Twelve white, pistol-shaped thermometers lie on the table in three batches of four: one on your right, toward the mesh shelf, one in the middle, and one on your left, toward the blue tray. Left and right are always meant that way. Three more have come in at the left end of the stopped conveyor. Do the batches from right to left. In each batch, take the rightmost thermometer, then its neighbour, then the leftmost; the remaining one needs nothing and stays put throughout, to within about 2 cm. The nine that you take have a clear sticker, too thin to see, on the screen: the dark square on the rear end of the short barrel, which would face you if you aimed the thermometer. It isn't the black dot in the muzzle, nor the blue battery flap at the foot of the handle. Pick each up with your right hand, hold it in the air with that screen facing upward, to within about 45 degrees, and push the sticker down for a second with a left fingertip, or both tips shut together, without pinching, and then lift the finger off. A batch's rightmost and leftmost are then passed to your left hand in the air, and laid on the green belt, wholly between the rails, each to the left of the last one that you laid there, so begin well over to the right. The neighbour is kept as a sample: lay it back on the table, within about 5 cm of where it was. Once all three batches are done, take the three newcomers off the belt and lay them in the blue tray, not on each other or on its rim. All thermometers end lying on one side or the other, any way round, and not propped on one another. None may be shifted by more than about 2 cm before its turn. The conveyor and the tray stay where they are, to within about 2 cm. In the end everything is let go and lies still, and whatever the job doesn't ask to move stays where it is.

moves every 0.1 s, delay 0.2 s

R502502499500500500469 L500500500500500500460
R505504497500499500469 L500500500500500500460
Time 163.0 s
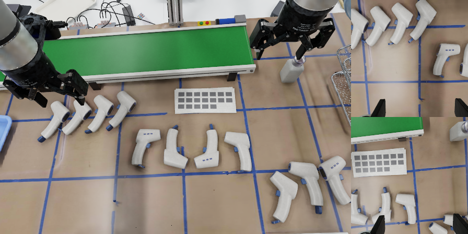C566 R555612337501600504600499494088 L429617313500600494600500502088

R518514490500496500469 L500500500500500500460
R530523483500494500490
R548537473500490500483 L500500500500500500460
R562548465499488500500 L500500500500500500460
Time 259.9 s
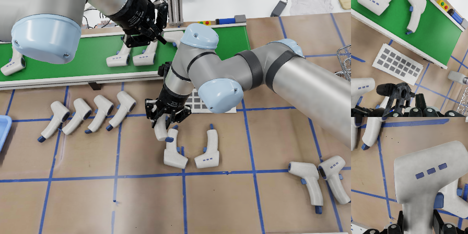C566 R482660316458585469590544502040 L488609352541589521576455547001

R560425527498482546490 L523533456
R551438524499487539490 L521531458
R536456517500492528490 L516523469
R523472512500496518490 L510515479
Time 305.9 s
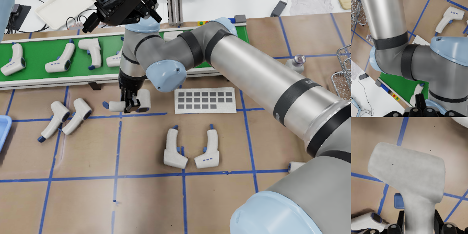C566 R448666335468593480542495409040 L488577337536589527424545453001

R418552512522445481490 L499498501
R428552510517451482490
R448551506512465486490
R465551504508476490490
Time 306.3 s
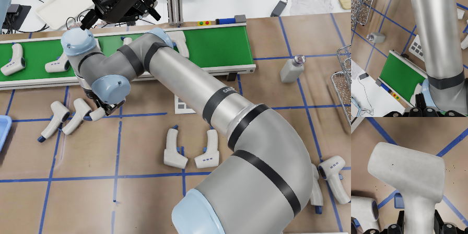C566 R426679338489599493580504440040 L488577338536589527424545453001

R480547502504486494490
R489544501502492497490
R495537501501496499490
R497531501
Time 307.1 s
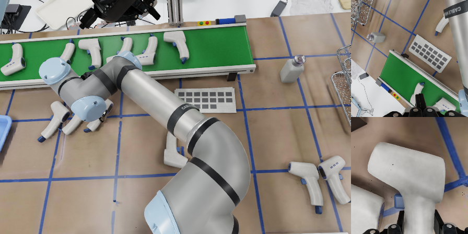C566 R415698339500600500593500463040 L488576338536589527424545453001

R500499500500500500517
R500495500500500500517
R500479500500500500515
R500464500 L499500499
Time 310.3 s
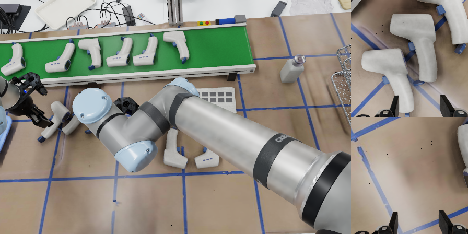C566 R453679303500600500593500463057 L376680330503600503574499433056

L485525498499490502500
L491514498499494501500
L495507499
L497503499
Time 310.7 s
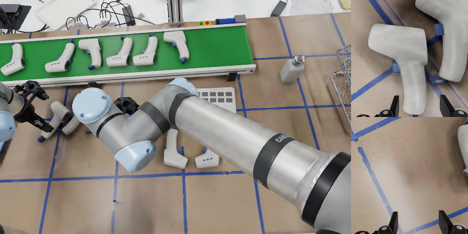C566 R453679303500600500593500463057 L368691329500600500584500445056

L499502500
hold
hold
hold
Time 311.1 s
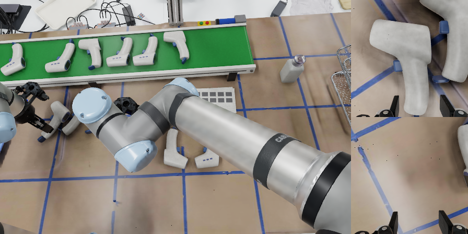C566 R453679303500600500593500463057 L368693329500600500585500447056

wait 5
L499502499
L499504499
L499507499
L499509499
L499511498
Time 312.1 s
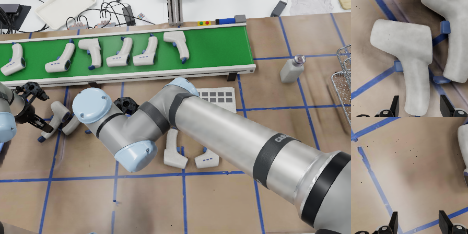C566 R453679303500600500593500463057 L367693329500600500585500447056

L500511498
L500511498
L500511499
L500511499
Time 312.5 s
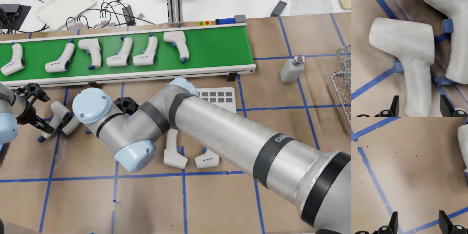C566 R453679303500600500593500463057 L367695329500600500585500447056

L500511499
L500511499
L500511498
L500511498
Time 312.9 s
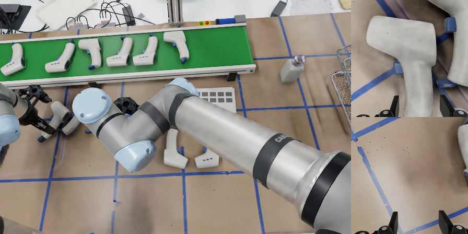C566 R453679303500600500593500463057 L367697329500600500585500447056

L501511498
L501510499
L501509499
L501506499
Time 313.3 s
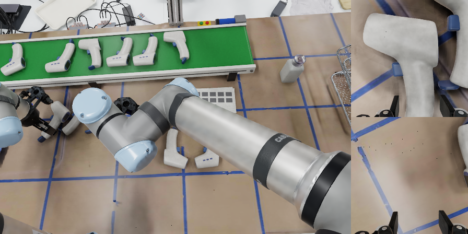C566 R453679303500600500593500463057 L367700329500600500585500447056

L501504499
L501503499
L501502499
L501502499
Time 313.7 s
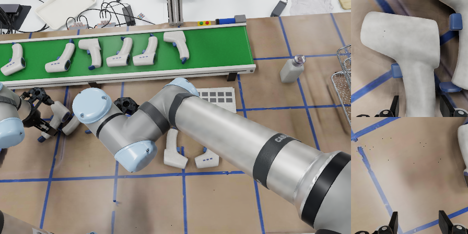C566 R453679303500600500593500463057 L367701329500600500585500447056

hold
hold
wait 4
L499499500500501500460
L499499500500501500460
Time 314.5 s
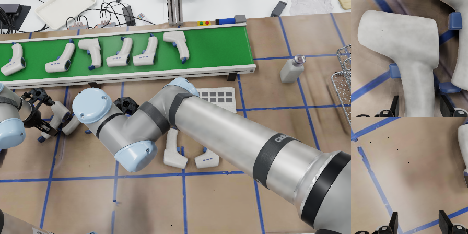C566 R453679303500600500593500463057 L367702329500600500585500447056

L499499500500501500460
hold
L498500500500500500460
L497500500500500500462
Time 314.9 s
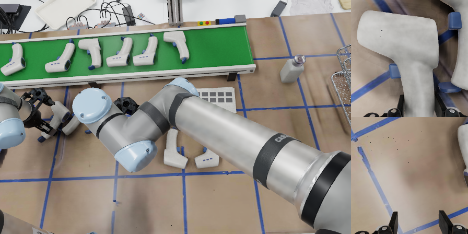C566 R453679303500600500593500463057 L367702329500600500585500447040

L490500499500498500462
L484500497500496500462
L481500492500486500490
L480500487500476500490
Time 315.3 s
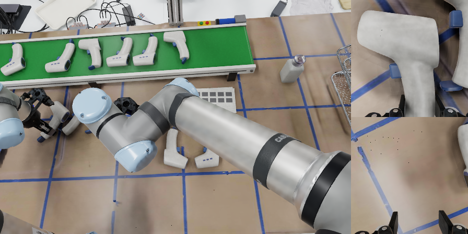C566 R453679303500600500593500463057 L366702328500600500585500447039

L486501480500463500490
L493500474500452500490
L503500468501445500490
L512500463500440500490
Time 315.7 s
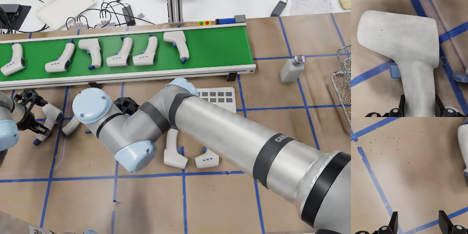C566 R453679303500600500593500463057 L362702325500600499593500463039

L521500457500444500490
L528500453500449500490
L530500456500462501490
L529500460500474501490
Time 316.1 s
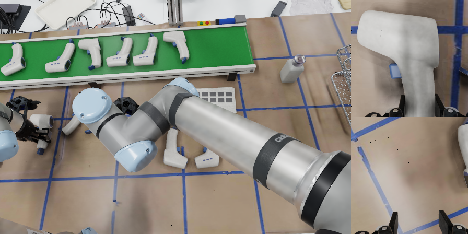C566 R453679303500600500593500463057 L364702317501600500600500509039

L522500471500484501490
L515500480500492500490
L509500489500496500518
L505500494500498500518
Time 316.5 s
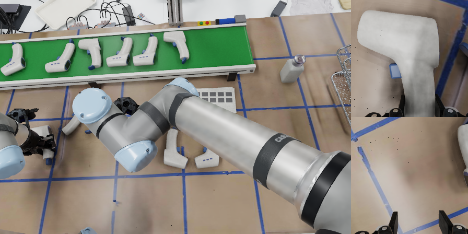C566 R453679303500600500593500463057 L370702307500600500594500534039

L503496497501499500518
L502492499501499500518
L501475500501500500514
L501461500500502500500
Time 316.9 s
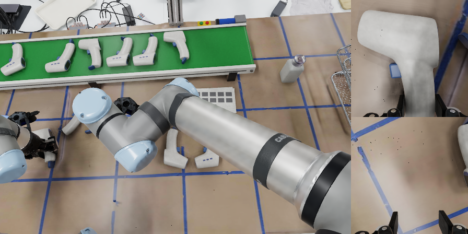C566 R453679303500600500593500463057 L372702305500600500593500536050

L503445503501510499500
L505434505502518498500
L510430509504533496500
L514429512506545495500
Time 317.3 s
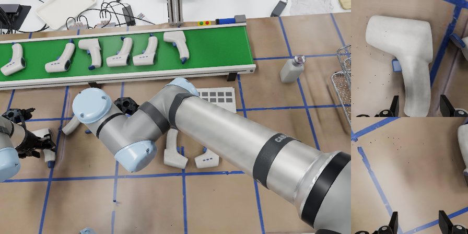C566 R453679303500600500593500463057 L372694305500600500594500534056

L518430515508556495500
L521430517510562495500
L523431519511566496500
L525432521513568496500
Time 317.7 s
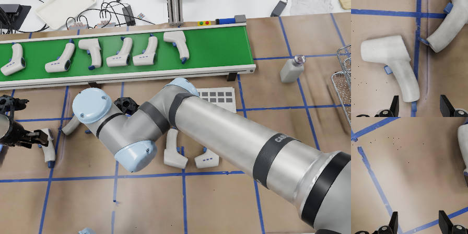C566 R453679303500600500593500463057 L375677308505600504600495501056

R497500500500499500500 L526433522514569497500
R494501500501498500500 L527433523515569498500
R475504502502493501500 L528434523517568499500
R458507503503488503500 L529434524518568500500
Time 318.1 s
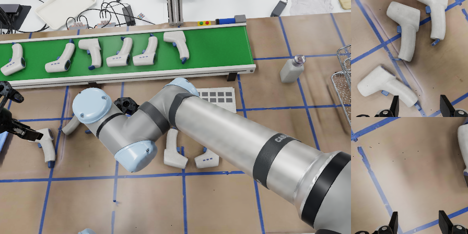C566 R453679303500600500593500463057 L381661313512599509584495447056

R433512506505481504500 L530435525520568501500
R414515507506475506500 L531435526521567502500
R399517508508471506500 L532436526522567503500
R391518508509468506500 L533437527523567504500
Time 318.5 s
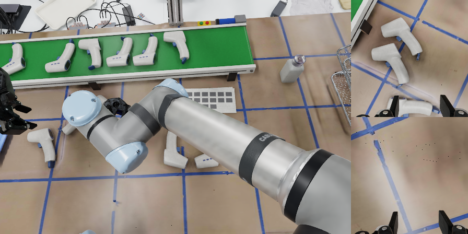C566 R444680304498600502596502472057 L388645318519597514542505409056

R386519508510467506500 L533437527525566505500
R384520508511466505500 L534438528526566506500
R383520507511466505500 L534439528527564506500
R383521507512466505500 L535440529527563507500
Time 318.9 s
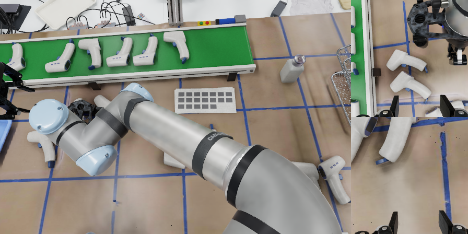C566 R419684306492599508600509498057 L395630325526594520487524404056

R389520506512468504500 L531448526525556507500
R394520506512470503500 L528455523522549507500
R414517505510476502500 L520468517517535505500
R433514503508481501500 L514478512512524503500
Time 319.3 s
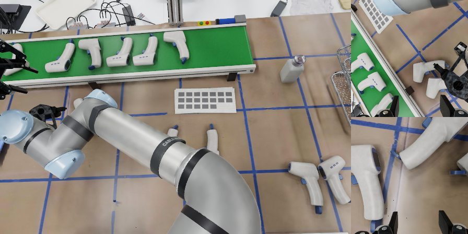C566 R390688308484598514596512526057 L403616331533591525441541430056

R457510501505487501500 L508487507507514502500
R475507500503492500500 L505493504504507501500
R487505500502496500500 L502497503502504500500
R494504500 L501499502
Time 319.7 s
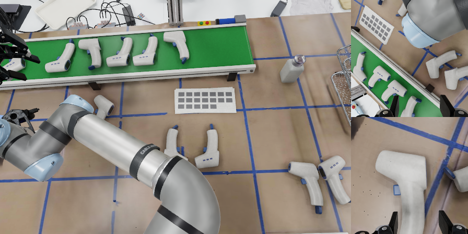C566 R373691309480596518590511543057 L407610335536589527425545451056

R497503500
R499503500
R500502500
hold
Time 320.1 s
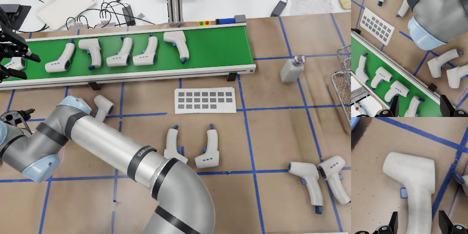C566 R370692309479596519588510546057 L408609335537589528424546454056

hold
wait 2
R500503501
R500506502499499500500
R500508502
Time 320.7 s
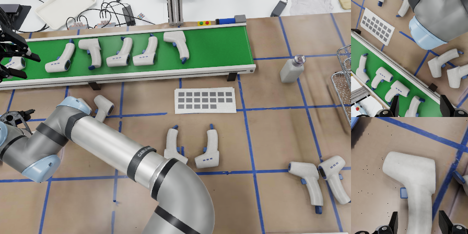C566 R370693309480596519588510546057 L408609335537589527424546454056

R500511503
R500511503
R500512502
R500512502
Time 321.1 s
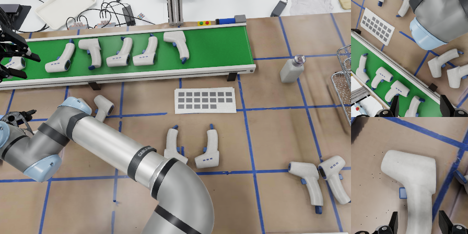C566 R370694310480596518588510546057 L408609335537589527424546454056

R500513501
R500513501
R500513501
R500511501
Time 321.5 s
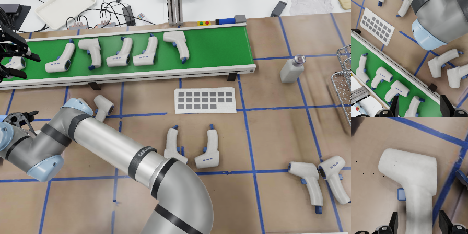C566 R370697310479596518588510546057 L408609335537589527424546454056

R500510501
R500507501
R500505501
R500503500
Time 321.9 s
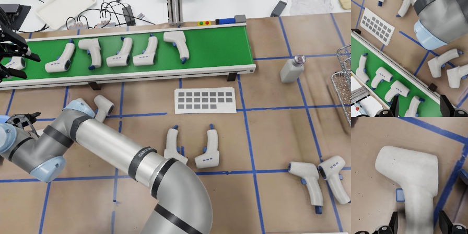C566 R370700310479596518588510546057 L408609335537589528424546454056

hold
hold
hold
hold
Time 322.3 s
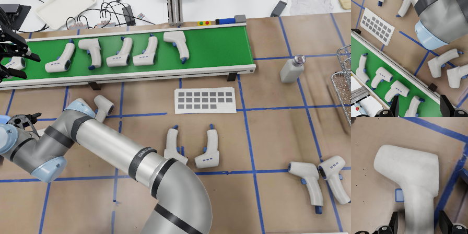C566 R370701310479596518588510546057 L408609335537589528424546454056

hold
R500499500500500500460 L500499500500500500460
R500499500500500500460 L500499500500500500460
R500499500500500500460 L500499500500500500460
L500500500
R500495500500500500460 L500500500500500500460
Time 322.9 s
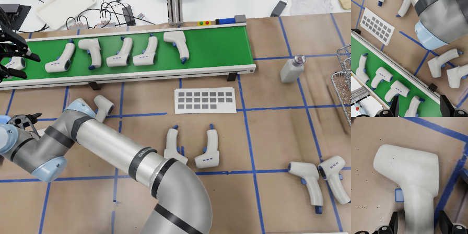C566 R370701310479596518588510546050 L408609335537589528424546454049

R500491500500500500461 L500500500500500500474
R500476500500500500461 L500500500500500500485
R500460501500500501461 L500500500500500500485
R505448502499503502490
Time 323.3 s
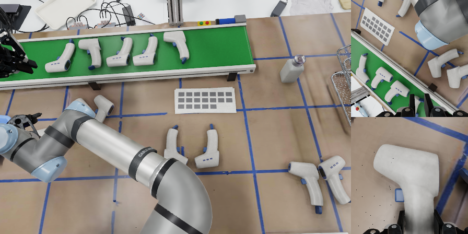C566 R370701310480596518588510546040 L408609335537589527424546454010

R511443502497506503490
R530447504491517507490
R548453506485527510490
R568456508478538513490
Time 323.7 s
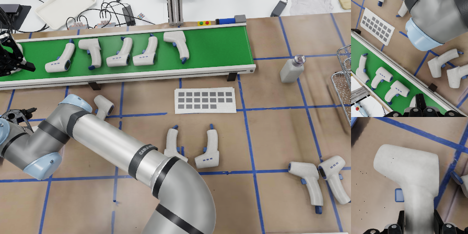C566 R371691310479596517589512544040 L408609335537589527424546454001

R583457510473547514490
R594457510468552514490 L501500500
R600457510465555512490
R603456510462557510490 L510499497
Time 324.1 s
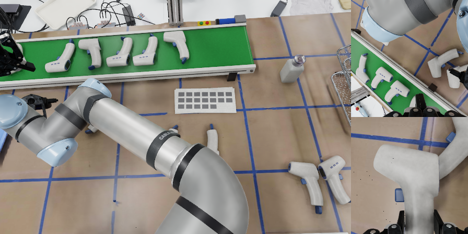C566 R386680312474596508596525515040 L408609335537589527424546454001

R603456510461557508490 L519499494
R604456511459557505490 L539498489
R604457511458556503490 L555498484
R604457511456555500490 L571498479
